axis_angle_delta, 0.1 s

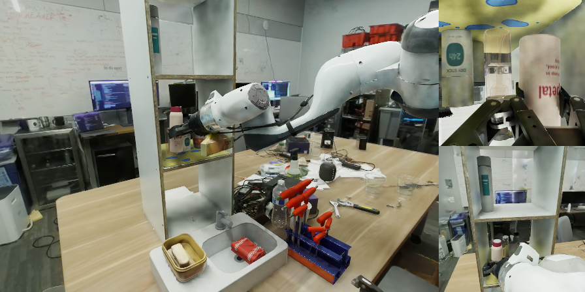R 768 130 420, 87 27 -41, -28 96 4, 32. Camera 73 432 596, 79 -55 -28, -57 -82 0

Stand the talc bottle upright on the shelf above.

position: -7.0 -4.8 5.1; rotation: 0.08 -0.28 -0.96 15.5; gripper: 0.0
